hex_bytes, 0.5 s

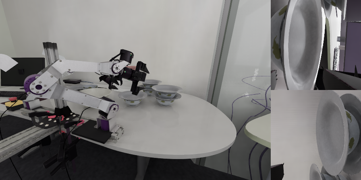R 61 117 636, 68 35 64, -25 94 -24, 89. L -154 224 923, 76 35 -55, 28 -94 -20, 39. Camera 348, 0 27 96, 100 0 0

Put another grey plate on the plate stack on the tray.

800800800800800800000806766A2F79B7F78038BE
